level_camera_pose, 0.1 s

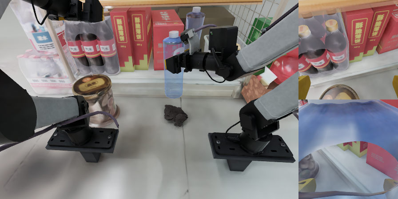R 84 272 535, -70 24 68, 71 5 71, 76. L -203 111 517, 25 50 83, 96 0 -29, 94. Camera 410, -2 67 75, 100 4 0
R521568384430524568571505571076 L449528379525550583596500471094

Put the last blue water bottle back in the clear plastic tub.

R531556384441509580581500559036 L449528379526550583596500471094
